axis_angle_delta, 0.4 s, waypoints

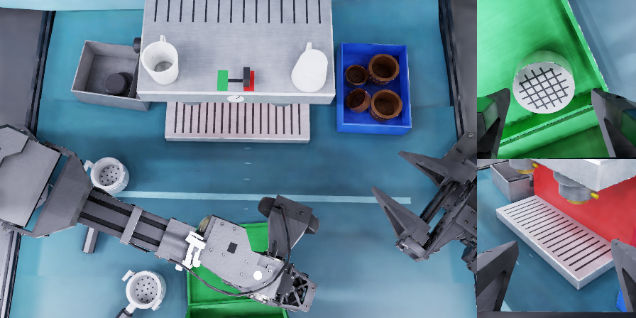R -26 -216 202, 64 76 -8, 77 -64 2, 63. L -174 -34 43, -1 -2 -100, -36 -93 2, 54. Camera -173 -2 801, 27 1 -96, 2 -100 -1

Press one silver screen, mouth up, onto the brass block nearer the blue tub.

right position: 0.0 0.0 0.0; rotation: 0.57 0.11 -0.81 0.1; gripper: 6.2
left position: 0.0 0.5 -1.8; rotation: 0.81 -0.35 -0.48 1.1; gripper: 5.4
